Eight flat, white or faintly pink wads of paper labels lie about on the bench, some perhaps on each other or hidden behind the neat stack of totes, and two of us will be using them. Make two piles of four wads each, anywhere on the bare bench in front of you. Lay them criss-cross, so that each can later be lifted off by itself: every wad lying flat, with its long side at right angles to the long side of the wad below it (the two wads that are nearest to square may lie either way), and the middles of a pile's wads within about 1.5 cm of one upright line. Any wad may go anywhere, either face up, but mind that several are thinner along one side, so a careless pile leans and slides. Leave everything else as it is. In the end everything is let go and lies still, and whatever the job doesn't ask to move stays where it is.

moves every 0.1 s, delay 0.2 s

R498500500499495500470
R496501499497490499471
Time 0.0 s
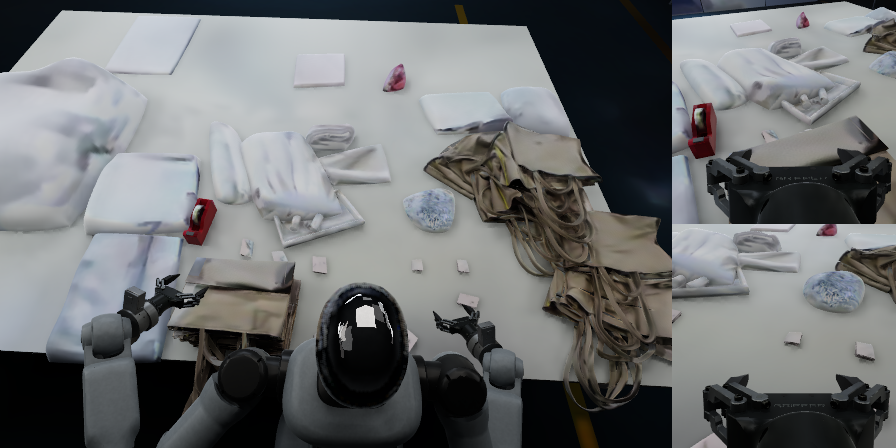C558 R600797359480558579597501524102e594756215 L401759364532558575592499461102e403727222

R492503498496485497478
R485504497495482497494e552479513
R477507495495481497500e552475516
R470510492495481497500
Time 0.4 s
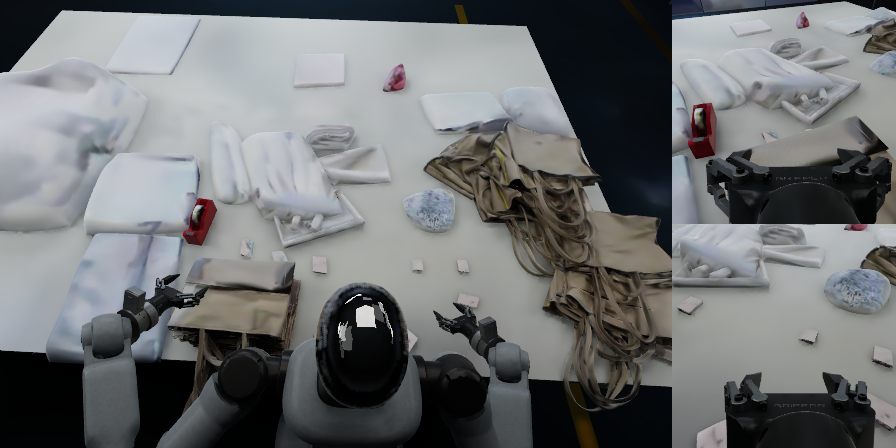C558 R596797359467562571591501542073e605753218 L401759364532558575592499461102e403727222

R464510491495483497500
R464510492496484497500
R469506494497487498500e530486520
R470506494498488498500e530485522
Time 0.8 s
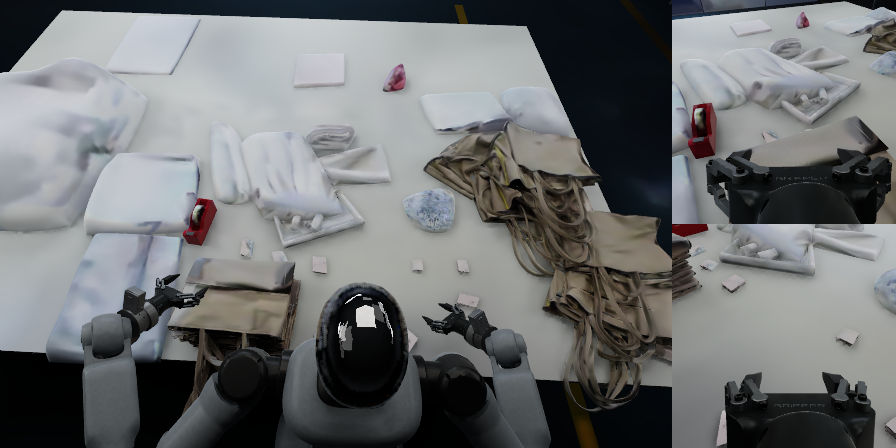C558 R583801357454568557578500563073e621746225 L401759364532558575592499461102e403727222

R466509492498487497500
R463509492497487497500
R464508493497487497500
R464508493498487497500e528490538
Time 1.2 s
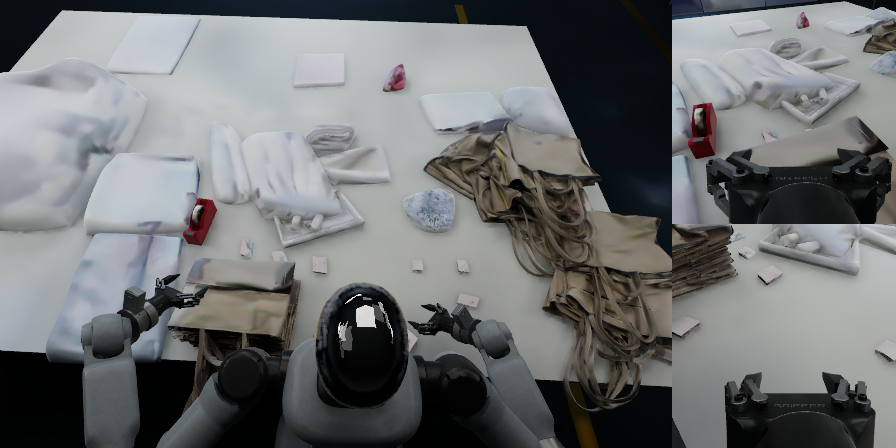C558 R570805354448572546566501575073e633742235 L401759364532558575592499461102e403727222

R463508493499488498500e528489542
R475506494499492498500
R476506494499492498500
R470507494499490498500
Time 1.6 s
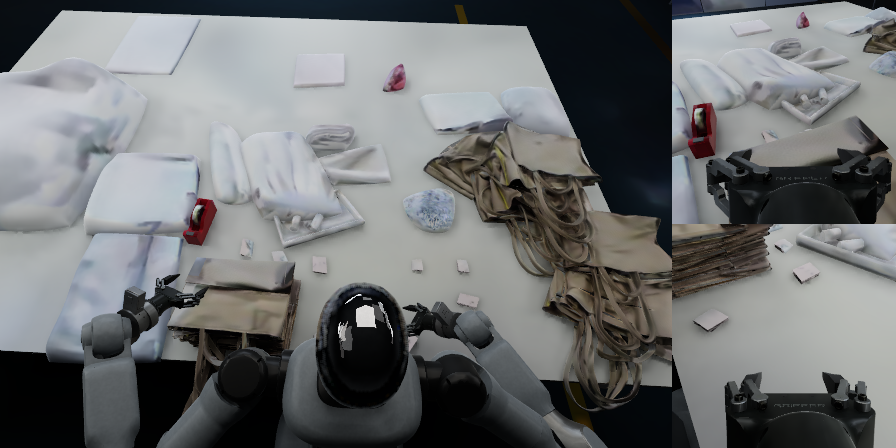C558 R557807353444574536554500584073e642741249 L401759364532558575592499461102e403727222

R464508493498488497500e514504549
R476505496499492498500e511500538
R478506496500492498500
R471509494499490497500
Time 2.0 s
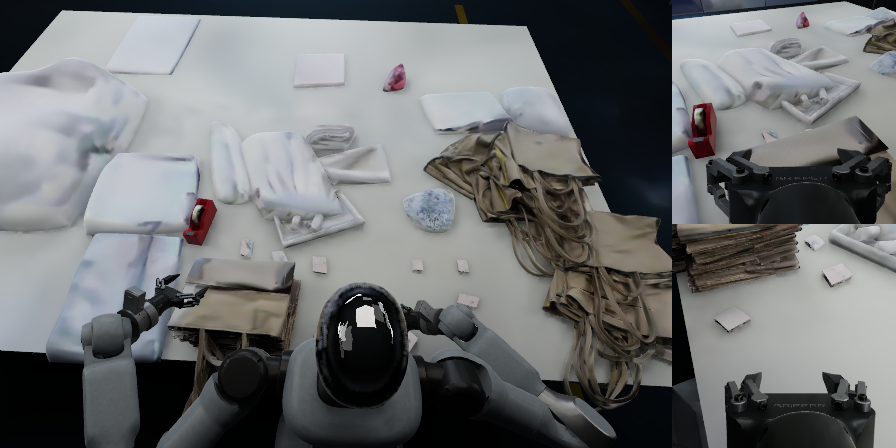C558 R545810351442577527543500590073e647742264 L401759364532558575592499461102e403727222

R463508493499488497500
R479506497500492497500
R480509496500491496500
R472511494499489496500
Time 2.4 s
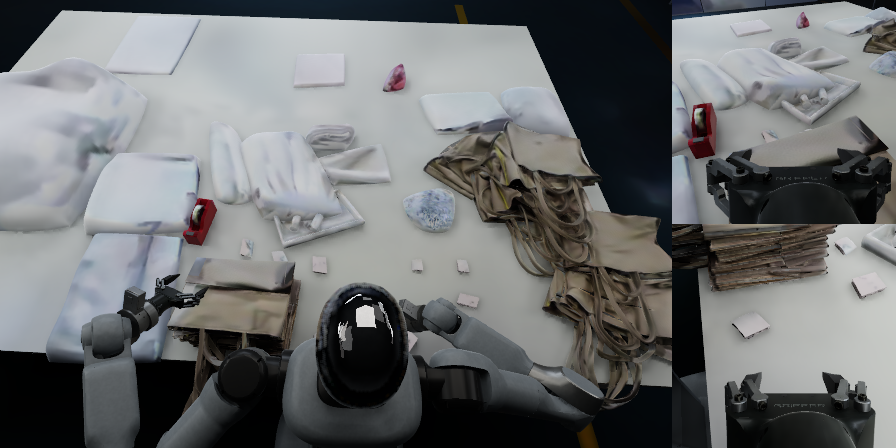C558 R534813349441579519531500595073e649742284 L401759364532558575592499461102e403727222

R466511494500486495500
R478509497501490496500e490485560
R479510497501489496500e483486558
R473512495500487496500
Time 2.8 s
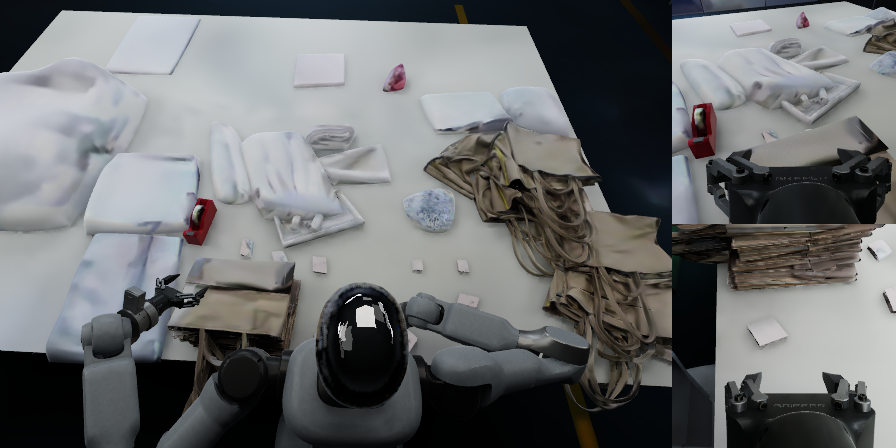C558 R523816347442581510518500598073e647737308 L401759364532558575592499461102e403727222

R471510496501487496500
R472511496500487495500e465487560
R474511497501487495500e463486555
R478510500502488496500
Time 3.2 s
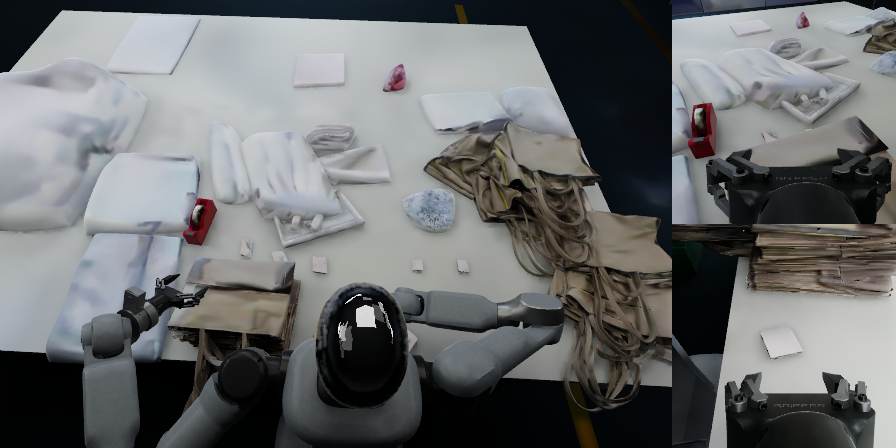C558 R511820344446584499501501600073e638733329 L401759364532558575592499461102e403727222

R489506499500493498500
R491506499500493498500
R490507499501492497500e475482528
R489506499501492497500e471477531
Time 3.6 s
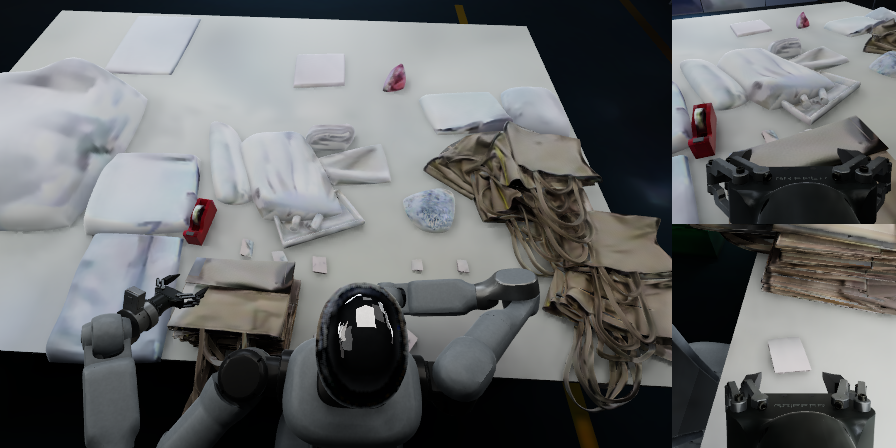C558 R505823343449586494488500599073e627729344 L401759364532558575592499461102e403727222

R493505502502493497500
R495505501501494498500
R497503499500496499500e485483514
R498504500500496498500e481477516
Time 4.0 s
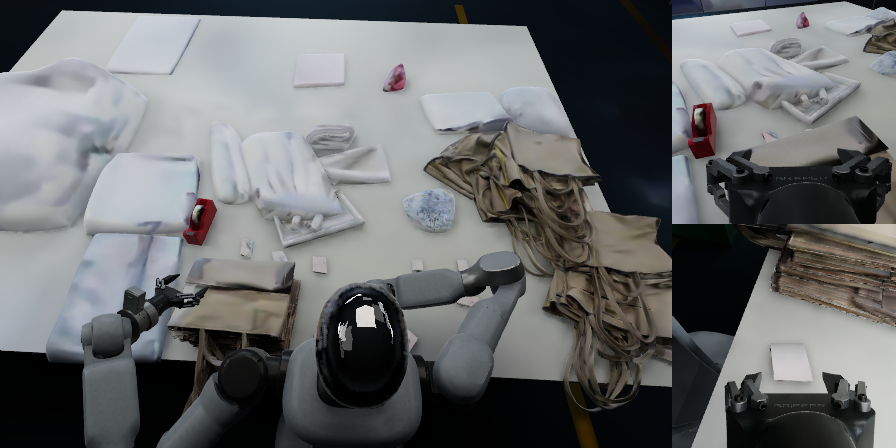C558 R500824343453588489477500597073e618723353 L401759364532558575592499461102e403727222

R499505502502493497500
R498506502502491498500
R497506500501491498500e475480515
R498505501501494497500e474477514
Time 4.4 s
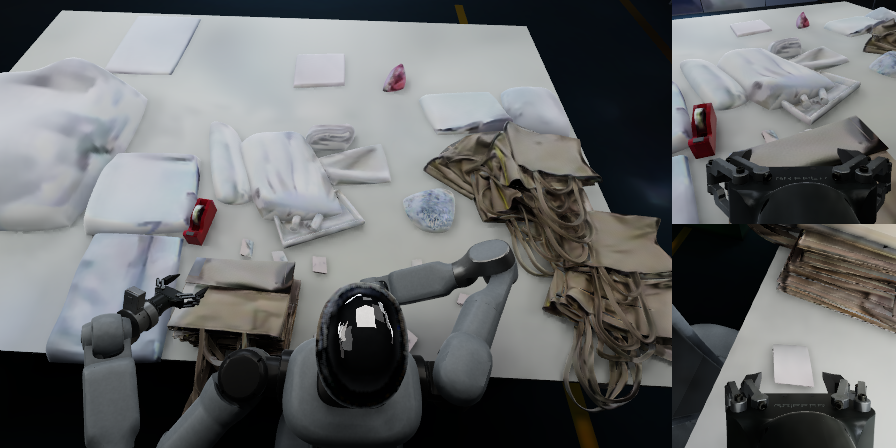C558 R499826342456589486469499595073e611717359 L401759364532558575592499461102e403727222

R500502503501497498500
R501501502
R501501501
hold
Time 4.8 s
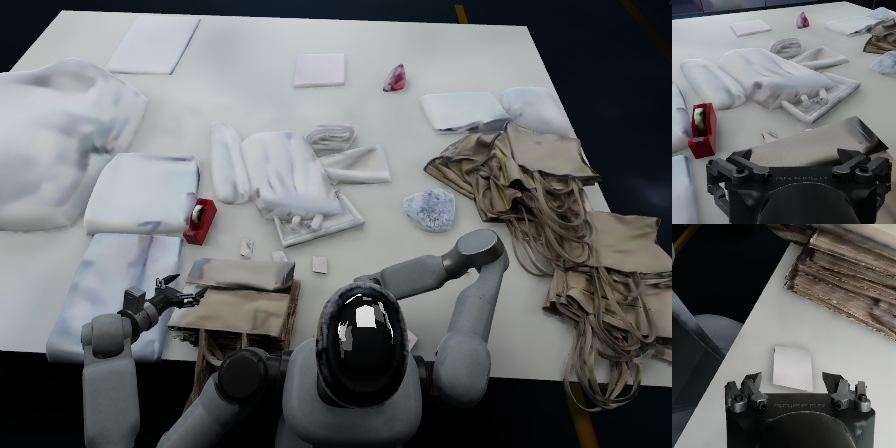C558 R498827342458589484464500593073e605713362 L401759364532558575592499461102e403727222

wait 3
R497505499
R493510498
R492513497
R494512498e484499506
R496509499e485493506
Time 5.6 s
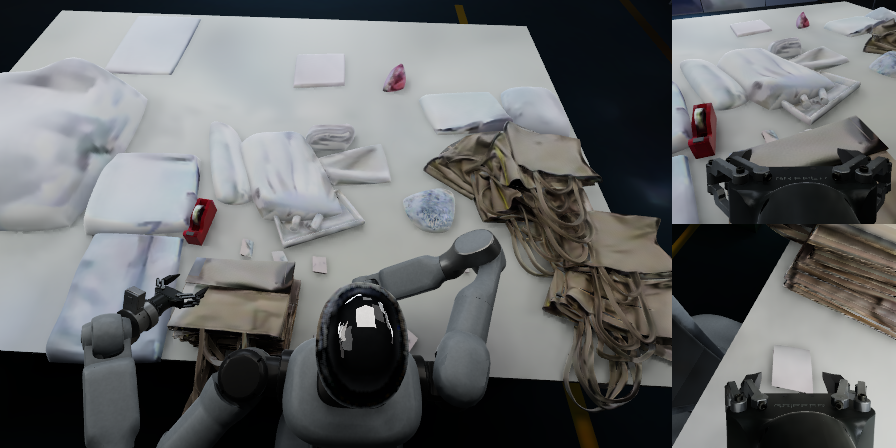C558 R496830342459590484464500593073e603714363 L401759364532558575592499461102e403727222

R499508501
R500507502
R500507501
R500507500
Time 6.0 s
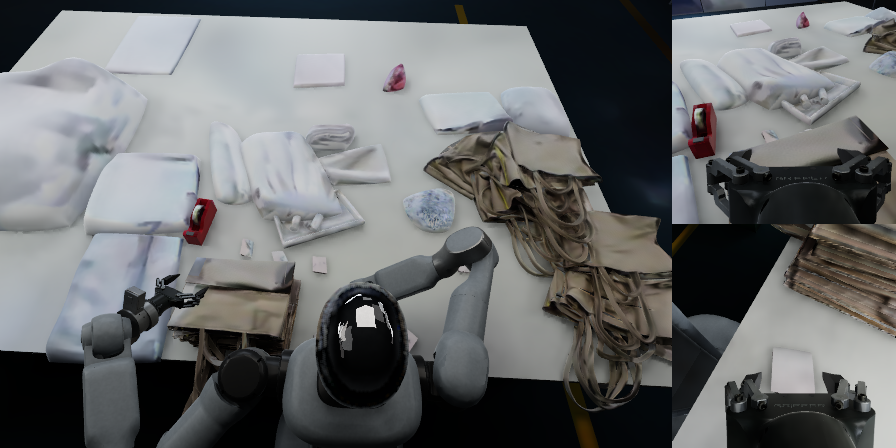C558 R495833342459590484464500593073e599714365 L401759364532558575592499461102e403727222

R499507500e492498503
R499507500e492497503
R500504501
R501502501
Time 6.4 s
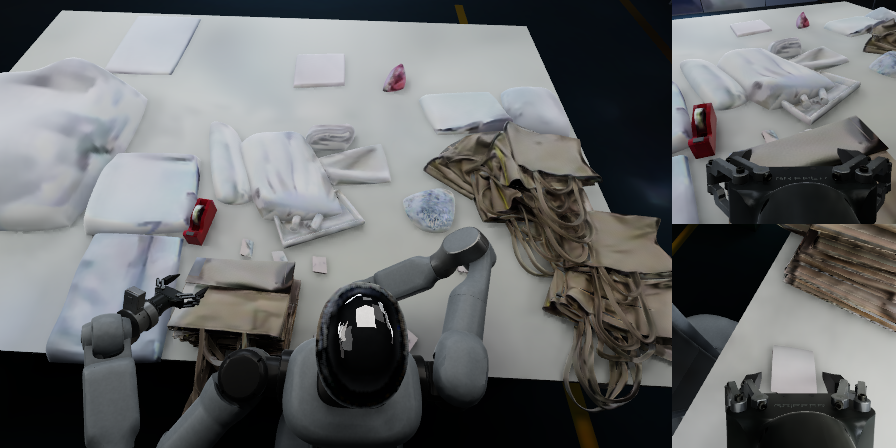C558 R495836341458589483464500593073e597714365 L401759364532558575592499461102e403727222

hold
hold
hold
R499500501500500500471
R499500501500500500471
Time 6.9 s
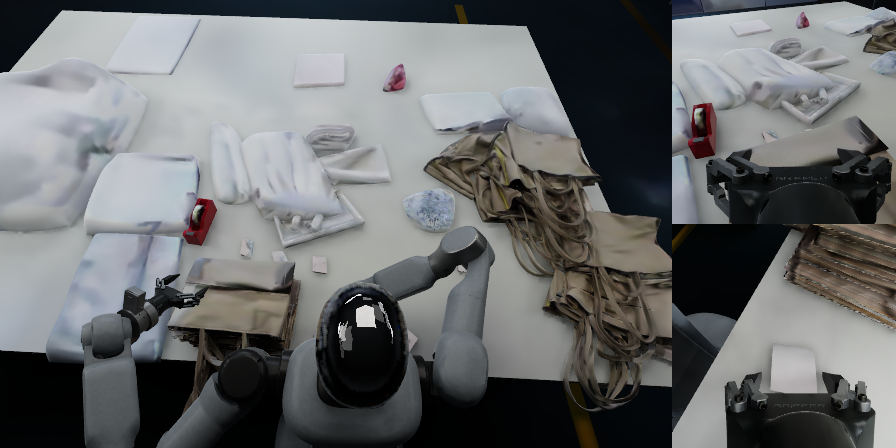C558 R495836342459590484464500593073e596714366 L401759364532558575592499461102e403727222

R500500500500500500479
R501500498500500500494
hold
hold
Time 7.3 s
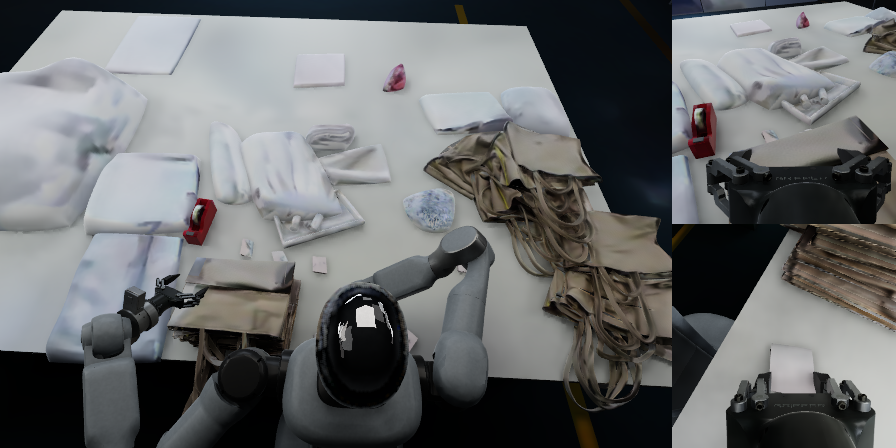C558 R495836342458590484464500593048e597714366 L401759364532558575592499461102e403727222

hold
R500490501500500500506
R500480501
R496483516500502500500
R495492530500503500500
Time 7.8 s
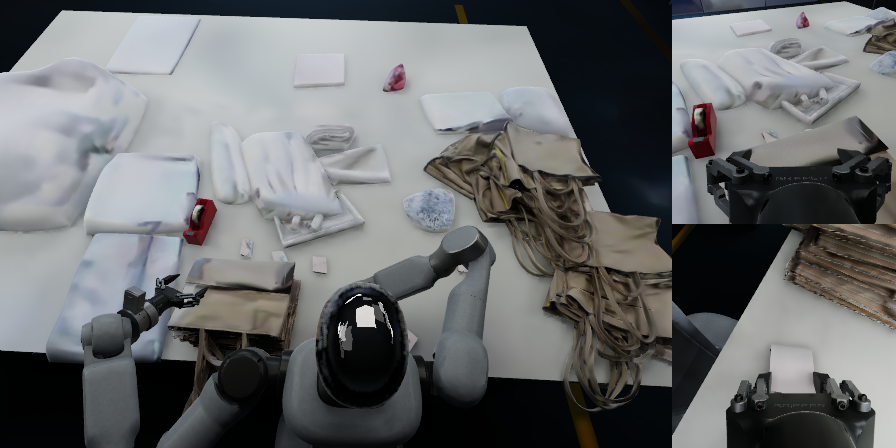C558 R496833342459590484464500593048e597712366 L401759364532558575592499461102e403727222

R495497541501504501500
R496497527501503501500
R496498526501503500500
R495498531500503500500
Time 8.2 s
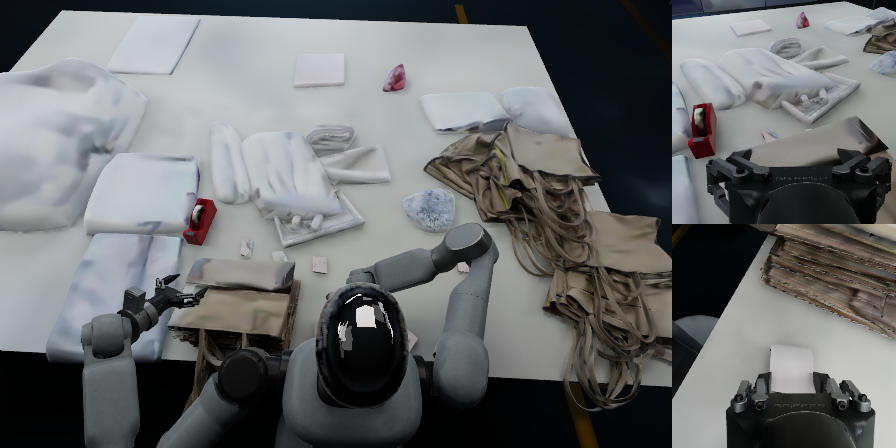C558 R495831353458590486468500595048e597709366 L401759364532558575592499461102e403727222

R494497542501504501500
R496498528
R496498526501502500500
R494498530500502500500
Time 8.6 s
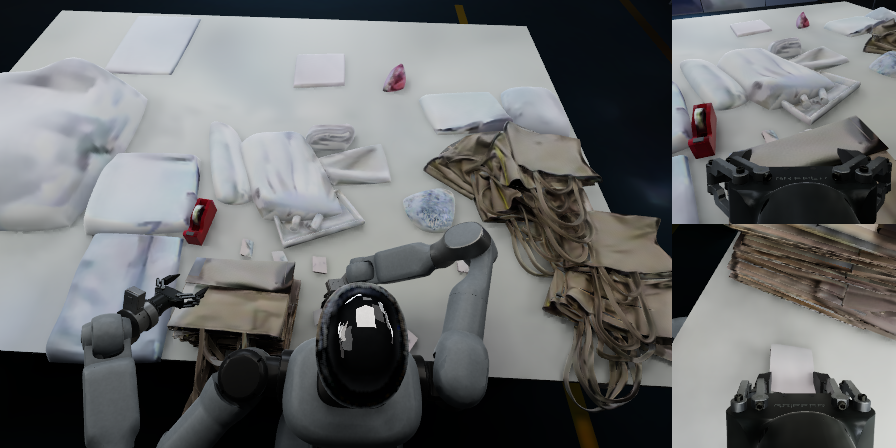C558 R494831364457590488472500596048e596709366 L401759364532558575592499461102e403727222

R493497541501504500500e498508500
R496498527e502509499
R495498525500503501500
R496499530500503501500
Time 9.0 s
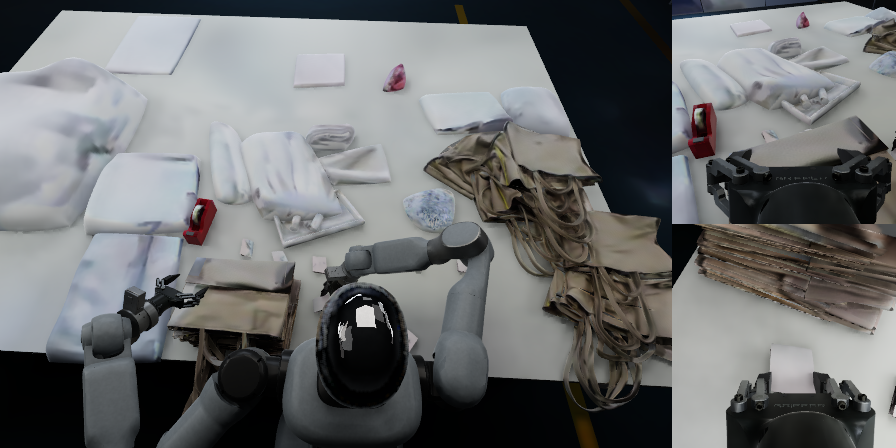C558 R493831376458590489475500597048e595710366 L401759364532558575592499461102e403727222

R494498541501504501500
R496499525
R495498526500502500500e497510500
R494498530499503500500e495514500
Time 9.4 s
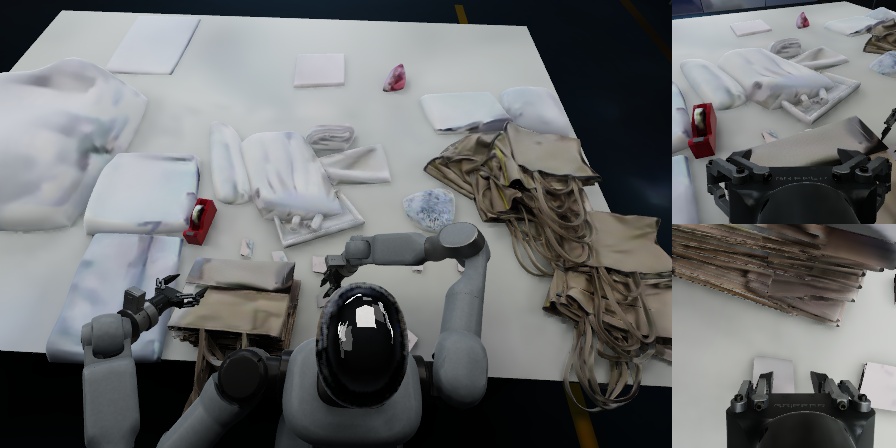C558 R493831387457590491479500598045e593712367 L401759364532558575592499461102e403727222

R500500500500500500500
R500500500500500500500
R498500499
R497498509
